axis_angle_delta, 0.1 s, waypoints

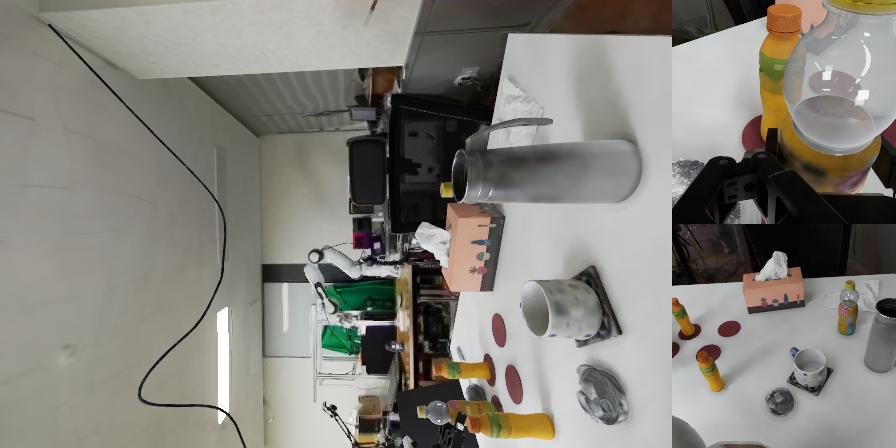R 575 388 111, 67 -63 -39, -68 -73 1, 64. Camera 102 -614 386, 81 58 7, 5 6 -100

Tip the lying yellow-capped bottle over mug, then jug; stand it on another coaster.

position: 0.0 -0.1 0.0; rotation: 0.69 0.05 -0.72 0.8; gripper: 2.3
